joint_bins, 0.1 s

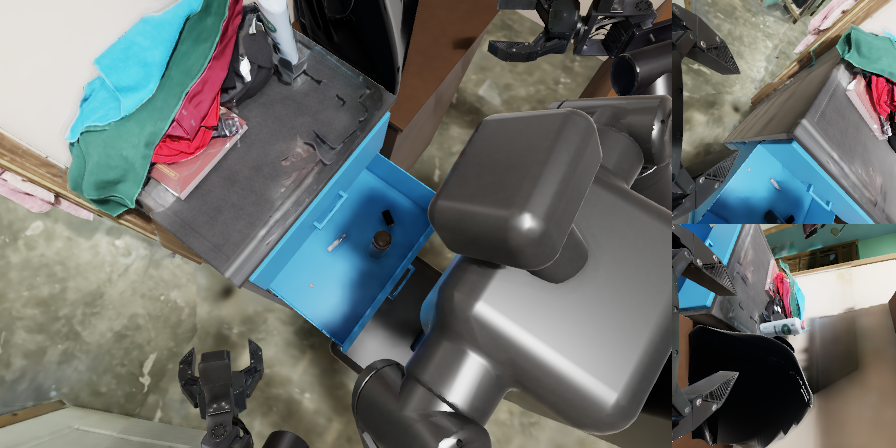R joints 42 -9 -74 -138 -42 33 64, 262 -448 202, 90 36 -25, 37 -93 -1, 103. L joints 45 29 39 -141 -1 35 -55, 306 365 1, 58 -32 -75, -67 -71 -22, 103. Camera 135 201 835, 16 -21 -96, -79 -61 0

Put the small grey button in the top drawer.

128 128 128 128 128 128 128 255 135 129 116 132 125 114 138 255
